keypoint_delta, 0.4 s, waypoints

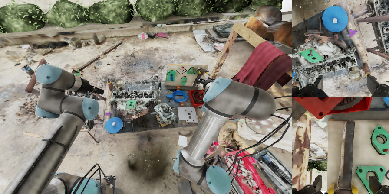R 462 717 789, 6 34 94, -100 -4 7, 88. L -301 548 500, 18 85 50, -94 0 34, 82. Camera 924, -1 77 63, 100 2 0

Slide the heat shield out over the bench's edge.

R471523524487583453497571461 L500500500496500501504500498
